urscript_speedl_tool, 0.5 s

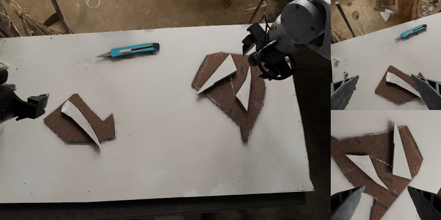R 213 744 308, -20 98 3, -54 -14 83, 62. L -302 644 200, 13 85 51, 97 1 -26, 78. Camera 850, -1 97 25, 100 1 0

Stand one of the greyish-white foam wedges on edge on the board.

speedl(in_tool([0.009, 0.082, 0.052, 0.28, -0.16, -0.50]), a=5) # right
rq_move(54) # right
speedl(in_tool([0.000, 0.000, 0.000, 0.00, 0.00, 0.00]), a=5) # left
rq_move(0) # left
